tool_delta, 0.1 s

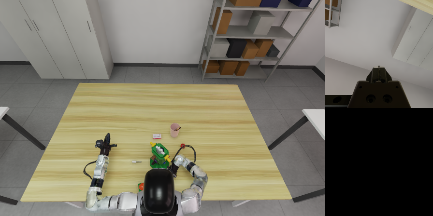R 51 1087 305, -51 66 -56, 74 -1 -68, 34. L -311 851 500, 0 -10 100, -94 33 3, 0. Camera 1116, 2 76 65, 100 -3 0

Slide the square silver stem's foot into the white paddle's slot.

R499500500500500500501 L500500500500500500500
